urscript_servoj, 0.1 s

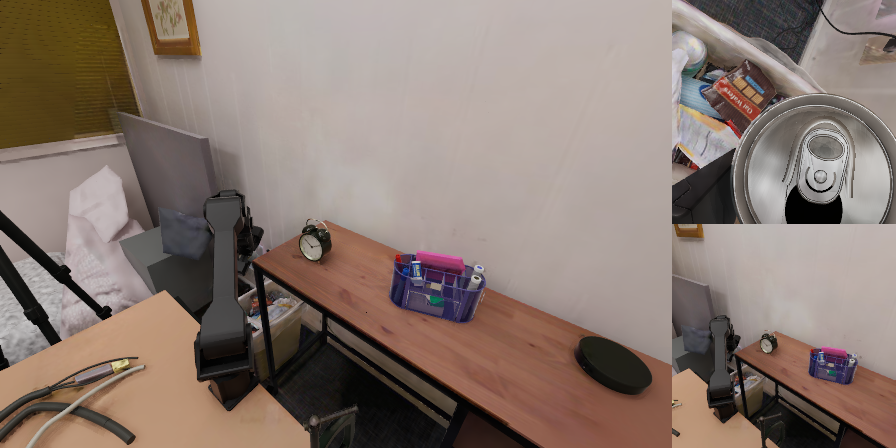R joints 52 152 102 -10 0 -65, 355 453 -89, 30 39 -87, 82 37 45, 53. Camera -129 -315 549, 69 52 -49, 61 -79 3
servoj([0.9069, 2.6595, 1.7823, -0.1769, 0.0000, -1.1424])
rq_move(98)

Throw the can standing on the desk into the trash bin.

rq_move(0)
